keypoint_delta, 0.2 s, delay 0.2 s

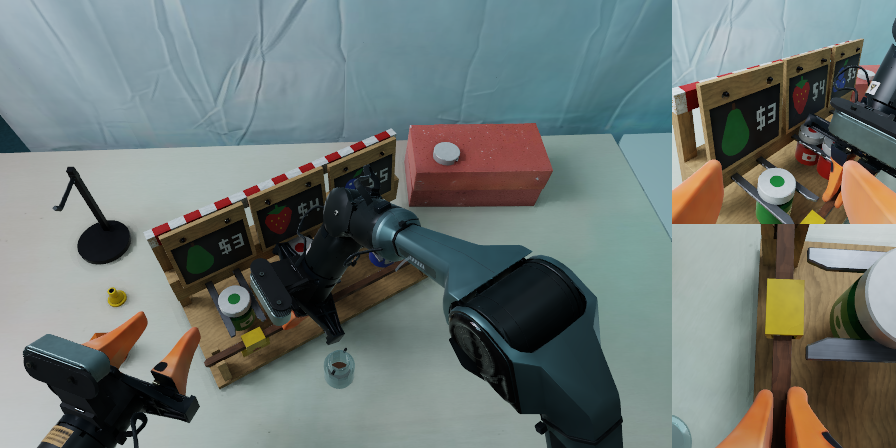R -71 673 324, -42 89 -20, -50 -4 86, 10. L -192 522 238, 35 18 92, 94 -10 -34, 64. Camera 746, 0 80 60, 100 0 0

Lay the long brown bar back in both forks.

R499503500495500510505501494 L500500500504500498496500502
